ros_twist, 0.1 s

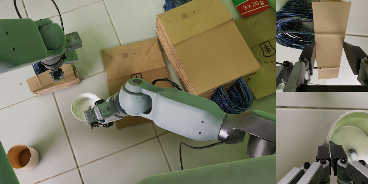R 340 179 72, 3 54 -84, 96 21 16, 4. L 501 271 154, 6 16 -98, -96 -27 -10, 43. Camera 109 51 1201, 26 -4 -96, -16 -99 0

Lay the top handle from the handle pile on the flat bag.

right_twist: {linear: {x: -0.046, y: -0.108, z: 0.007}, angular: {x: 0.00, y: 0.00, z: 0.00}}
right_gripper: {position: 0.000}
left_twist: {linear: {x: -0.015, y: -0.067, z: 0.038}, angular: {x: -0.24, y: -0.05, z: 0.67}}
left_gripper: {position: 0.032}
